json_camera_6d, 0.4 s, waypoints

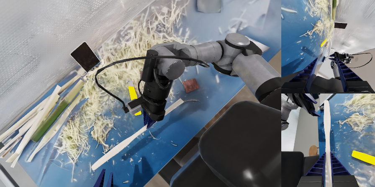R 23 123 833, -23 81 54, -50 -57 65, 17. L -124 296 799, 11 -86 50, -31 -51 -80, 63. Camera 979, -1 -17 -98
{"right": {"position": [0.023, 0.123, 0.833], "rotation": [-0.833, 0.116, -0.540, -0.500, -0.573, 0.649], "gripper": 0.017}, "left": {"position": [-0.124, 0.296, 0.799], "rotation": [-0.944, 0.066, 0.323, -0.310, -0.509, -0.803], "gripper": 0.063}}

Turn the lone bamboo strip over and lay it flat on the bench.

{"right": {"position": [-0.001, 0.133, 0.774], "rotation": [-0.948, -0.097, -0.303, -0.263, -0.295, 0.918], "gripper": 0.000}, "left": {"position": [-0.156, 0.305, 0.761], "rotation": [-0.999, 0.037, 0.025, -0.028, -0.091, -0.995], "gripper": 0.064}}
